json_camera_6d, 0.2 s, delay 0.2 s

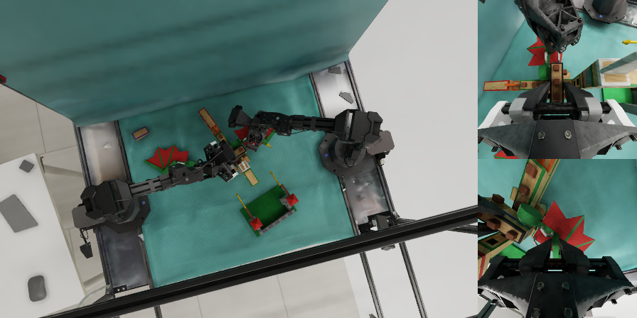R 60 -88 1403, -14 22 97, 33 -91 25, 15. L -24 -13 1363, 55 -30 78, 57 82 -10, 31. Camera 1495, 1 -12 -99
{"right": {"position": [0.060, -0.088, 1.403], "rotation": [-0.933, -0.354, -0.059, 0.330, -0.910, 0.252], "gripper": 0.015}, "left": {"position": [-0.024, -0.013, 1.363], "rotation": [0.605, -0.498, -0.621, 0.571, 0.815, -0.097], "gripper": 0.031}}

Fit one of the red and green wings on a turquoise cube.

{"right": {"position": [0.059, -0.082, 1.421], "rotation": [-0.897, -0.394, -0.200, 0.276, -0.853, 0.443], "gripper": 0.000}, "left": {"position": [-0.022, -0.010, 1.362], "rotation": [0.605, -0.496, -0.623, 0.567, 0.818, -0.100], "gripper": 0.000}}
